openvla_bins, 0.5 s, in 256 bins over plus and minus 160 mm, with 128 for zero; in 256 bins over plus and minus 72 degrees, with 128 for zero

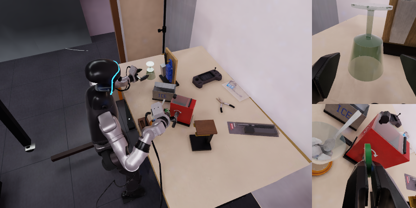R 57 51 970, 27 -32 91, 86 -35 -37, 7. L -85 -223 1353, 80 -42 43, 60 60 -53, 81. Camera 965, 0 -64 -77

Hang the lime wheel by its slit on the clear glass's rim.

102 133 132 130 91 150 14 128 129 128 128 128 128 254
